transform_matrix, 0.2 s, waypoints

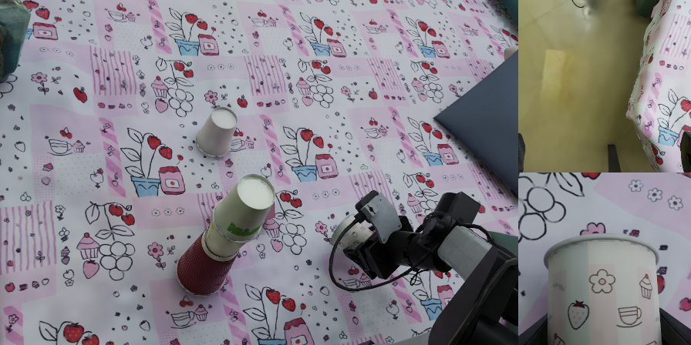R 197 -432 60, 52 -3 -85, 22 -96 17, 61. L 269 277 322, 46 1 -89, 3 -100 0, 98. Camera 76 199 846, 32 -53 -79, -50 -80 33
right matrix: 0.825 0.220 0.520 0.197 0.275 -0.961 -0.030 -0.432 0.493 0.168 -0.854 0.060; gripper: 0.061
left matrix: 0.886 0.029 0.464 0.269 0.028 -1.000 0.010 0.277 0.464 0.004 -0.886 0.322; gripper: 0.098

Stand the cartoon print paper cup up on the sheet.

right matrix: 0.673 0.183 0.717 0.210 0.174 -0.981 0.088 -0.408 0.719 0.065 -0.692 0.059; gripper: 0.059
left matrix: 0.885 0.028 0.464 0.269 0.026 -1.000 0.010 0.277 0.464 0.003 -0.886 0.322
